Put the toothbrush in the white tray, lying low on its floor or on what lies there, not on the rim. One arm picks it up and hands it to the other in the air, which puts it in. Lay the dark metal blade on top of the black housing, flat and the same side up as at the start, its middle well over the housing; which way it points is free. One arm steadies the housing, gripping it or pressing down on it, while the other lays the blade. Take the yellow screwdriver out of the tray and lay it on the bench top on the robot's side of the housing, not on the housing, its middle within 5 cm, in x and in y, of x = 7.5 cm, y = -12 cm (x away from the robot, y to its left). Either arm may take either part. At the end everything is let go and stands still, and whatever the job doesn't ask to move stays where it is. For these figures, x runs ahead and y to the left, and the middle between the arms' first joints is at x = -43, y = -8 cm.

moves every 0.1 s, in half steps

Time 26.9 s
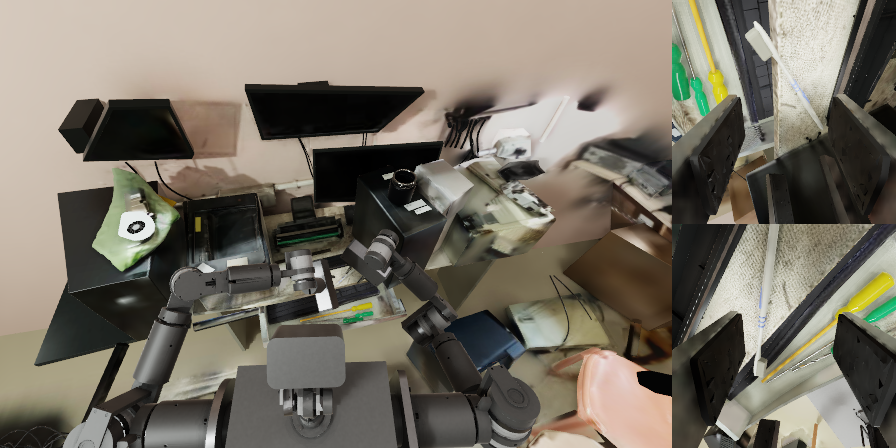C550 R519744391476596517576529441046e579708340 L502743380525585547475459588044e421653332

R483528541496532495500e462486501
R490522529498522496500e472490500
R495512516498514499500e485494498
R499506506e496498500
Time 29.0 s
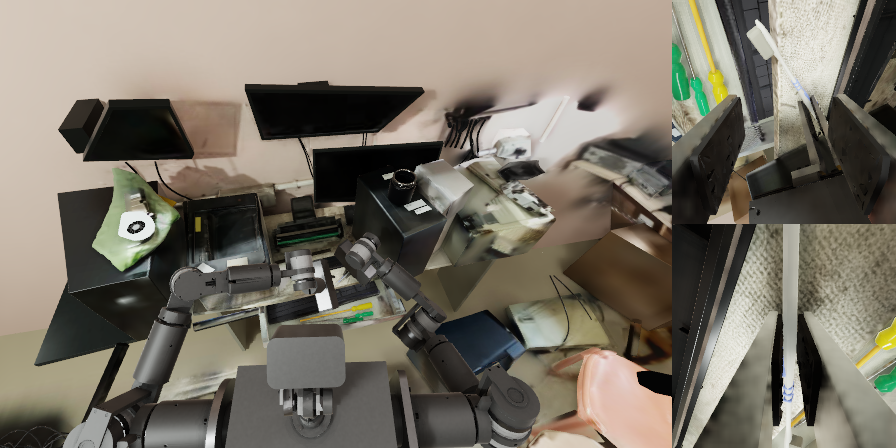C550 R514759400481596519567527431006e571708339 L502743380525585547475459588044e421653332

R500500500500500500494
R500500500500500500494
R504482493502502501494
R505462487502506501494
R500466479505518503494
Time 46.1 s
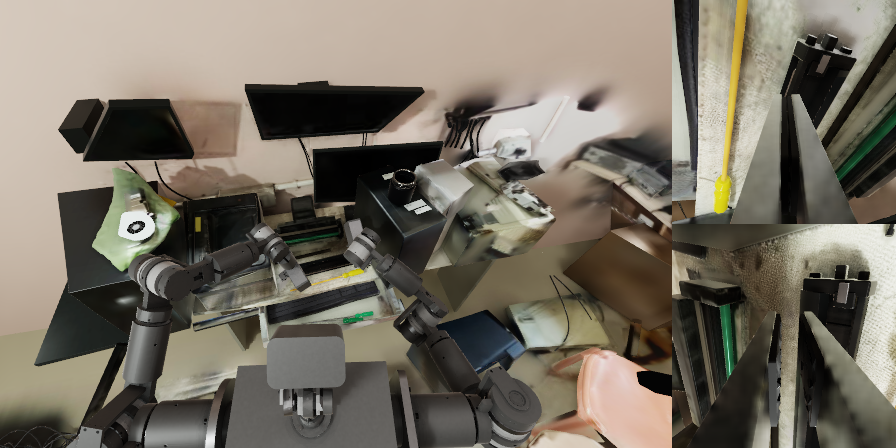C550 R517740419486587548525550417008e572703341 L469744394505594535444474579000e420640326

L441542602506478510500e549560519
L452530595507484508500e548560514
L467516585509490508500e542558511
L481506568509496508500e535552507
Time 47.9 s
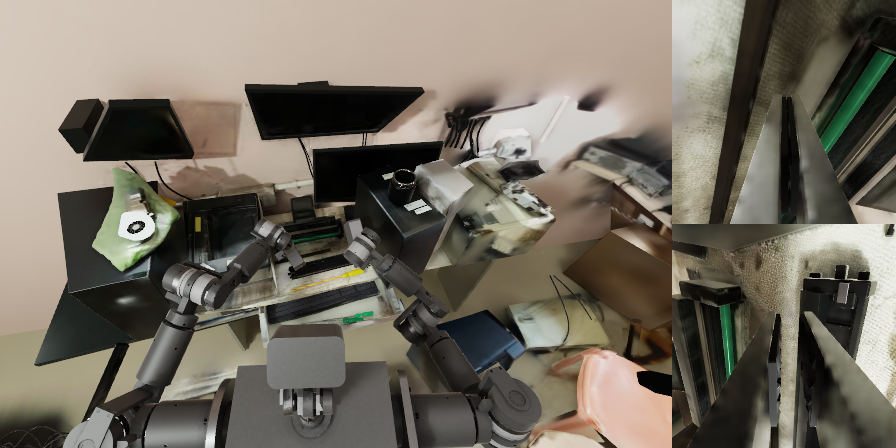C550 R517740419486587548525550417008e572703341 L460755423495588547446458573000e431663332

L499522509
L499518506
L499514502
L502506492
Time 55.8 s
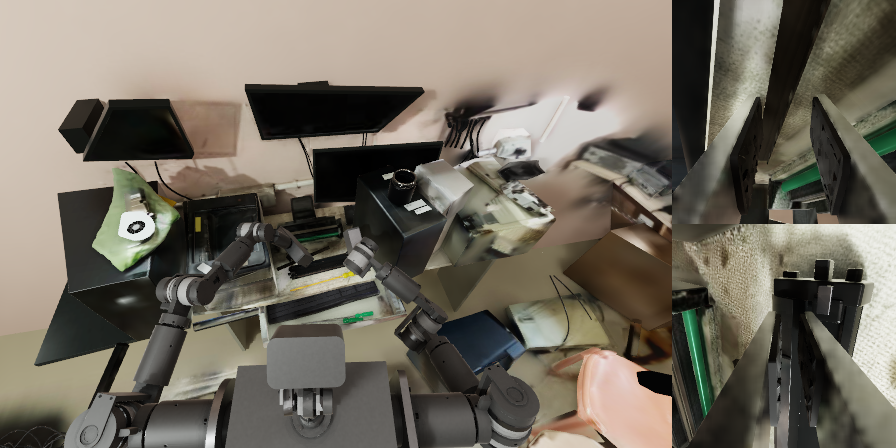C550 R517751419486587547526549417008e573709338 L476757422534588533436496577024e417675339

R500504500e508498502
R500504500e510496503 L500502500
R502504501
R500504500
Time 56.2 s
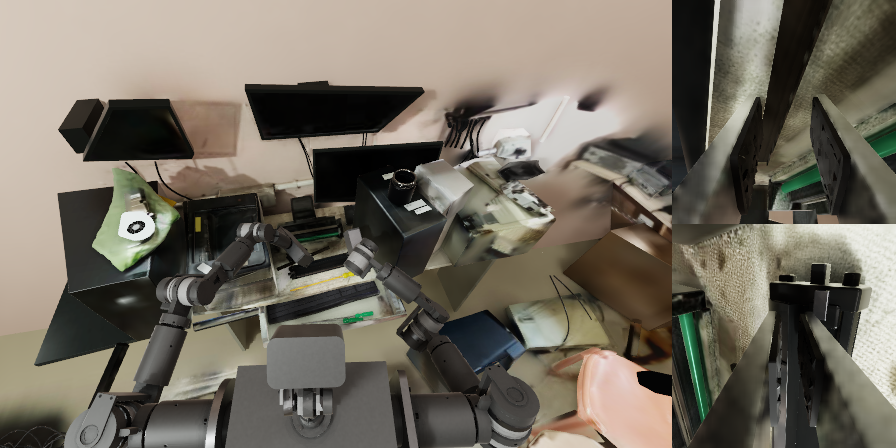C550 R517752419486587548526550417007e573709339 L476758422534588533436496577024e417675339

R500506500
R500506500
hold
hold
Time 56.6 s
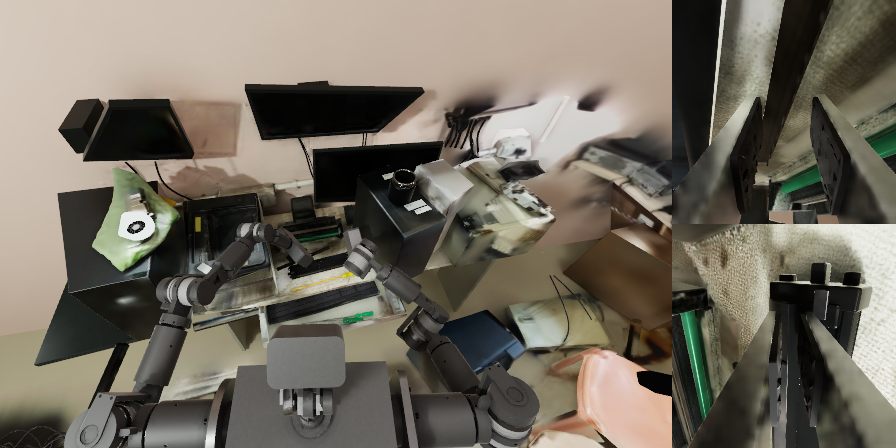C550 R517752419486586548526550418007e573709339 L476758422534588533436496577024e417675339

hold
hold
hold
L500502500
L500504500
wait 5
L500502500
L500506500
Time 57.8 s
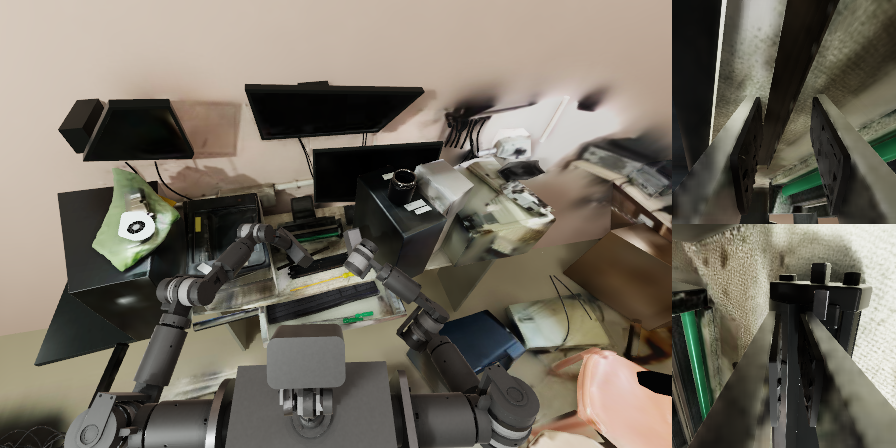C550 R517752419486586548526550418007e573709339 L476758422534588533436496577024e417676339

hold
hold
hold
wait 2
L500500500500500500495
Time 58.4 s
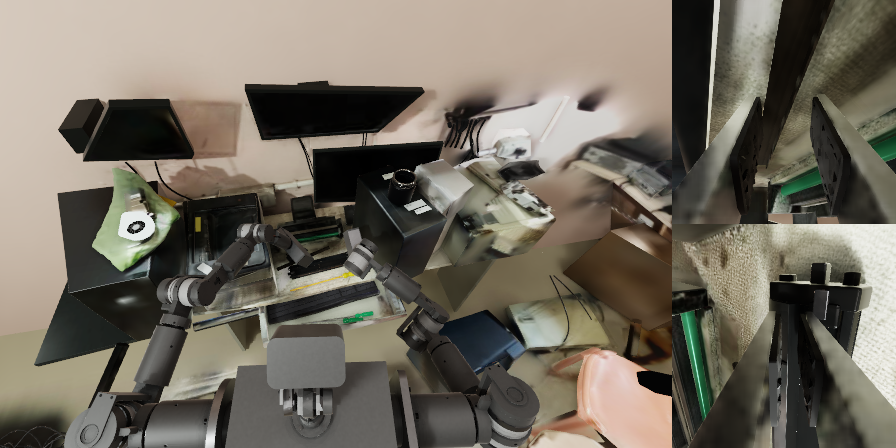C550 R517752419486586548526550418007e573709339 L476758422534588533436496577023e417676339

L500500500500500500495
L498500499500500500495
L500500500500500500495
L500500500500500500495
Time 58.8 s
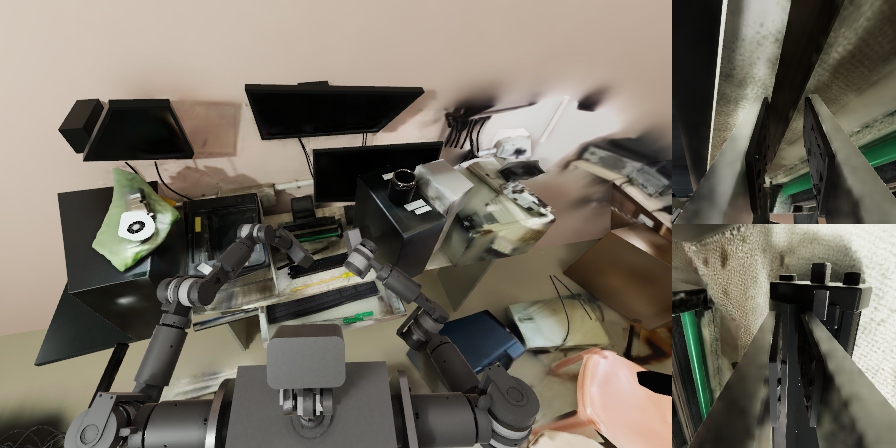C550 R517752419486586548526550418007e573709339 L476758422535588533436496577016e417676339

L500500500500500500495
L500500500500500500495
L500500500500500500495
L500500500500500500495
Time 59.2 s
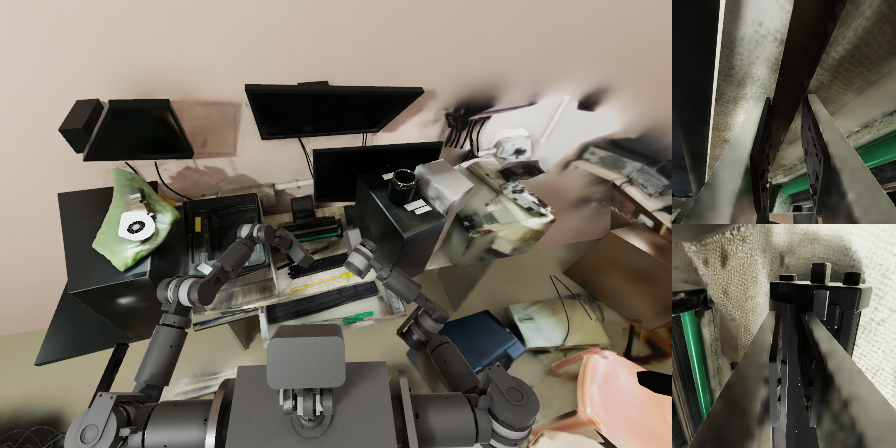C550 R517752419486586548526550418007e573709339 L476758422535588533436496577014e417676339

L500488500500500500508
L500474500
L500464500
L500458500
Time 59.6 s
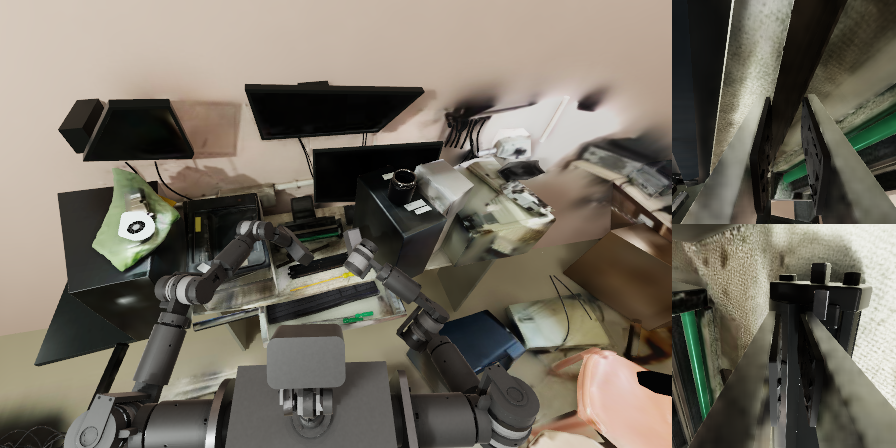C550 R517752419486586548526550418007e573709339 L476754422535588533437496577014e417673339

L499456502
L499456502
L500474500
L500492500
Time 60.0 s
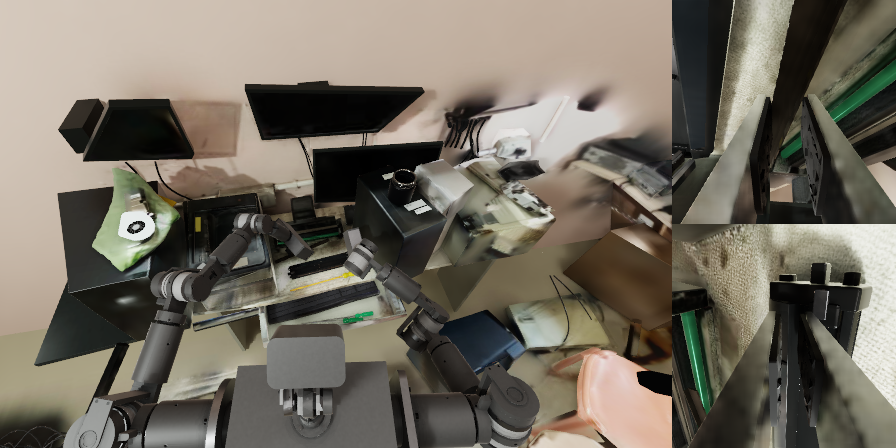C550 R517752419486586548526550418007e573709339 L476747422535588534437495577014e416668338

hold
hold
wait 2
L510498494500504500500e503496499
L533498475499512497500e513484494
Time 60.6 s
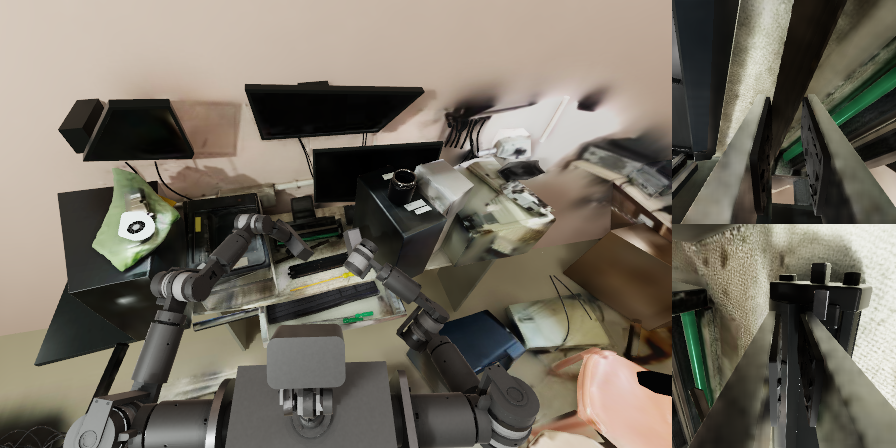C550 R517752419486586548526550418007e573709339 L478747421536588532438496579014e417667338

L551498456499518497500e523468488
L552496451500518500500e534460481
L538496459500514500500e538460478
L521498473500510500500e533468480
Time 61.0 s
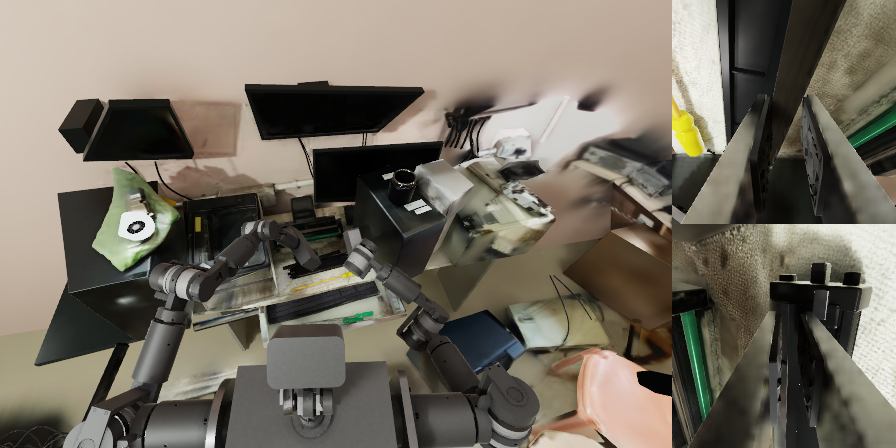C550 R517752419486586548526550418007e573709339 L486747411540588527448497586014e423660335

L508498486e520480486
L503498495e507490495
hold
hold
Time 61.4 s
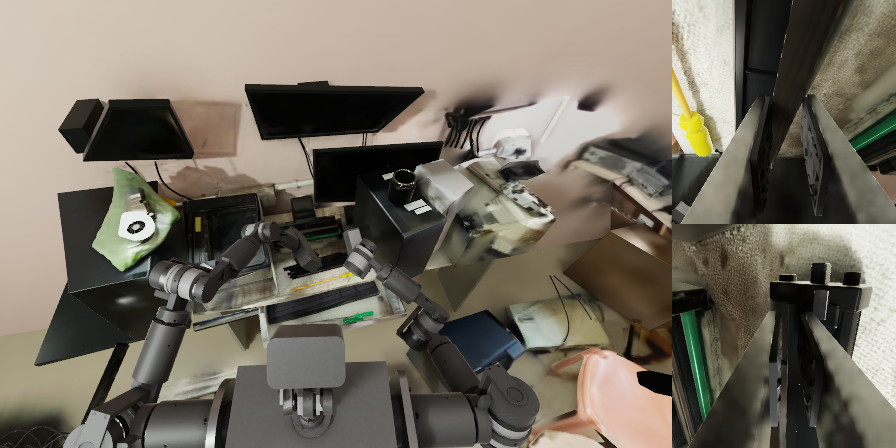C550 R517752419486586548526550418007e573709339 L487747410540588526449497586014e425658333

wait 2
L500506500
L498514499502500501500
L499518497
L501518498
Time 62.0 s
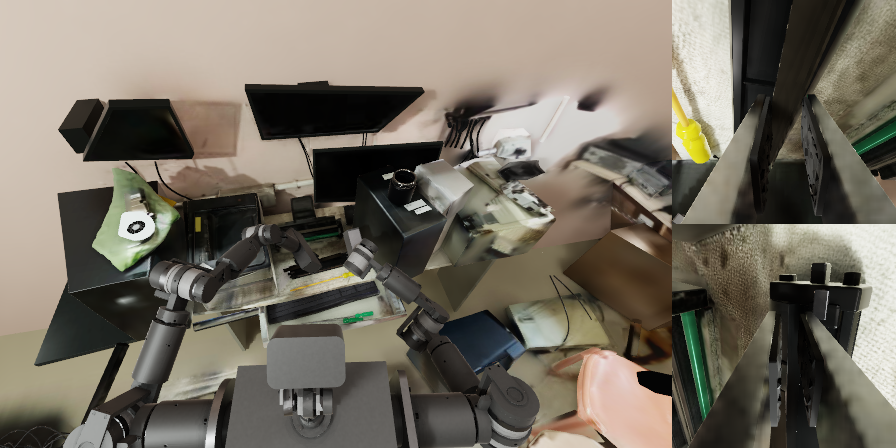C550 R517752419486586548526550418007e573709339 L487749410539588527449496586014e425658333

L500514500
L500512500e486512508
L500506500500500500514e487508506
L497504501500500500510
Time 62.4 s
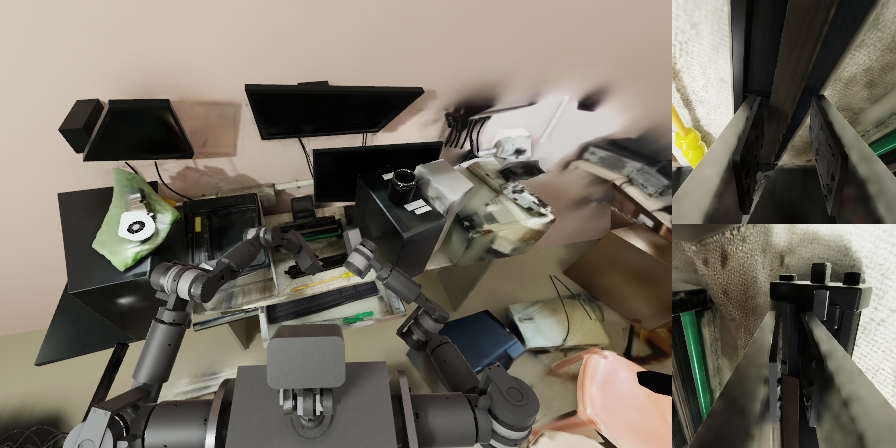C550 R517752419486586548526550418007e573709339 L487751410539588527450496586024e424660334

hold
hold
hold
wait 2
R500486500 L500484500
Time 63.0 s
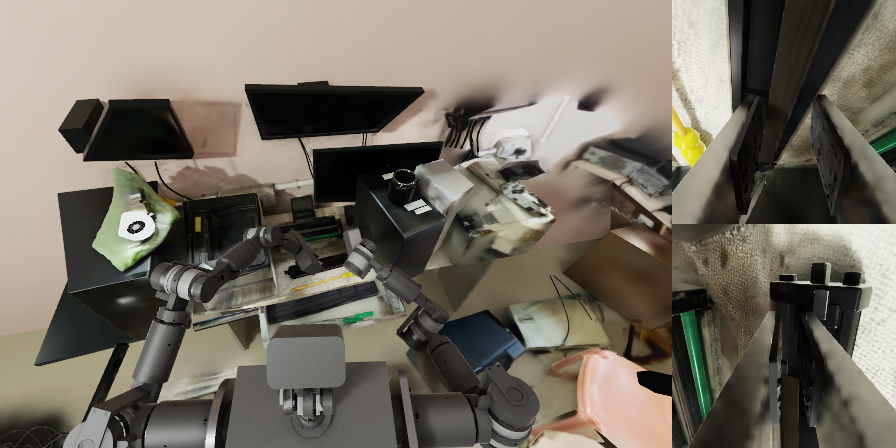C550 R517752419486587548526550417007e574709339 L487751410539588527450496586024e424659334

R500470500 L500468500
R500446484 L506444490
R502428469 L513430478
R501424463 L519422467
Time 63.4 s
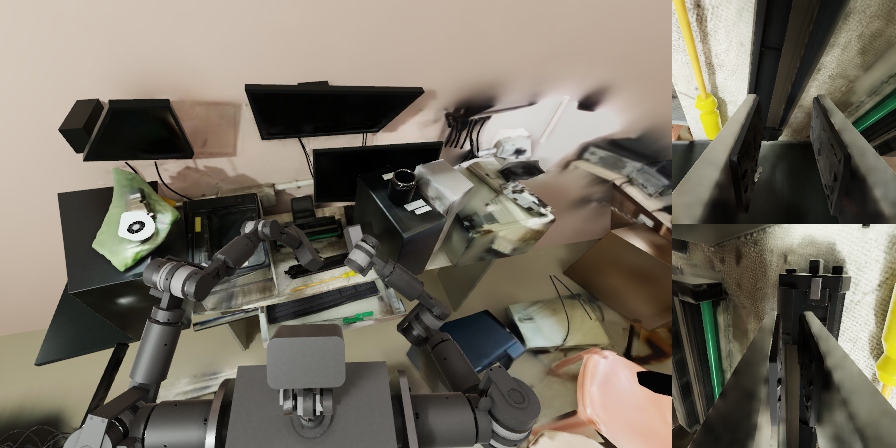C550 R517742414486587547526549417007e574706340 L489739407540588527449496586024e423652331

R501426463 L520422461e492440474
R500456479 L513454478e489468487
R499488495 L502488497
hold
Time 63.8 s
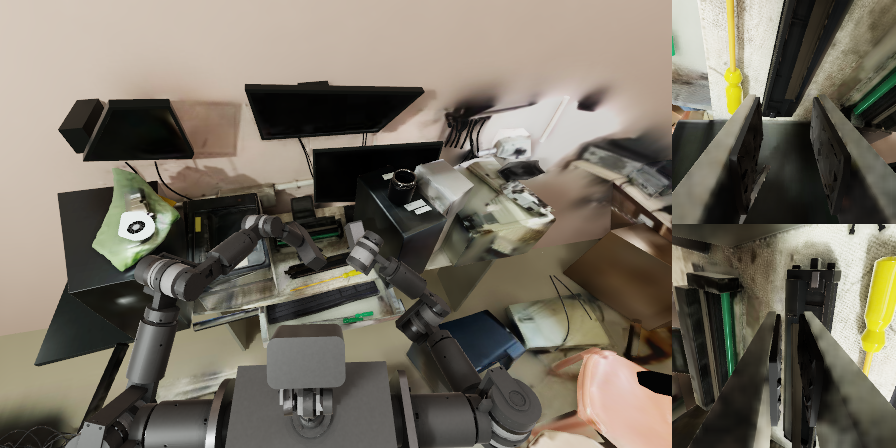C550 R517733411486587548526550417007e573703341 L491731403540587528449496586024e423645328

hold
hold
hold
hold
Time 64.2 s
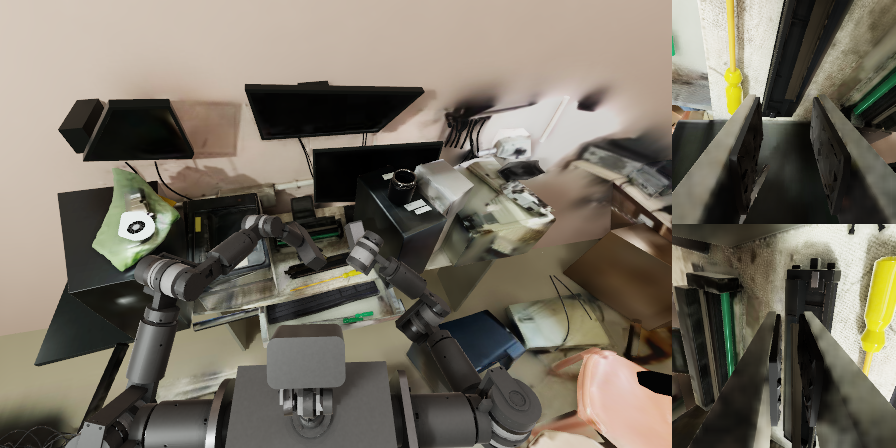C550 R517733411486587548526550417007e573703341 L491731403540587528449496586024e423645328

hold
hold
hold
hold
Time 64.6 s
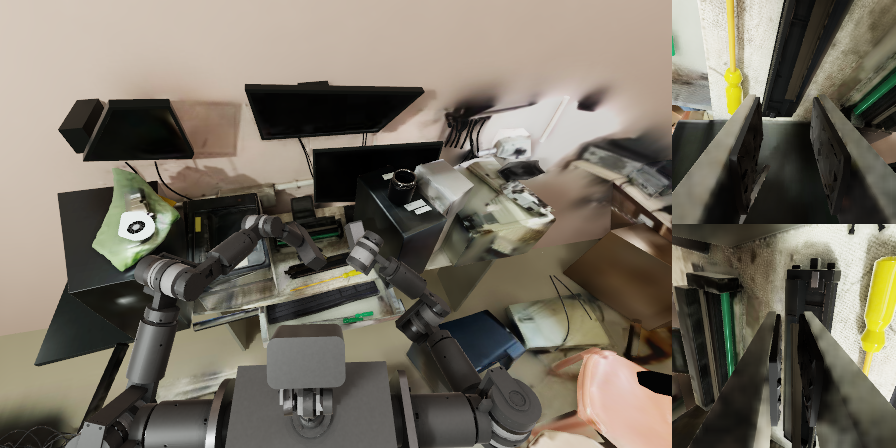C550 R517733411486587548526550417007e573703341 L491731403540587528449496586024e423645328

hold
hold
hold
hold
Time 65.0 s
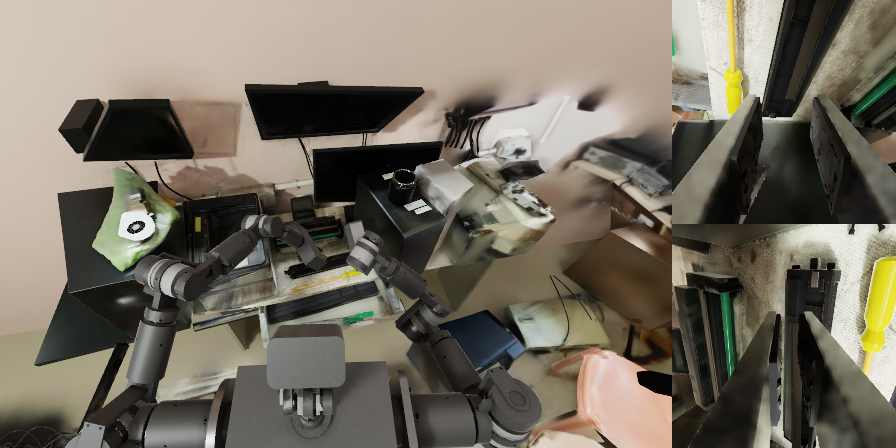C550 R517733411486587548526550417007e573703341 L491731403540587528449496586024e423645328

done
